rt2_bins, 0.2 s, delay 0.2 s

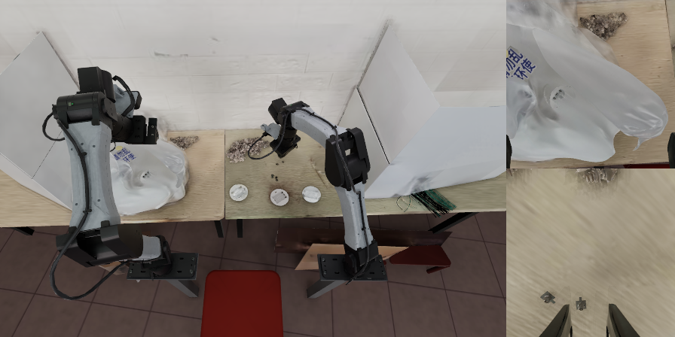R 415 -95 40, 9 1 -100, 70 -71 5, 24. L 274 341 306, 49 0 -87, 1 -100 1, 98. Camera -186 41 867, 54 -2 -84, 0 -100 3

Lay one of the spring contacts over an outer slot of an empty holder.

0 128 128 126 127 129 129 195 128 128 128 128 128 128 0
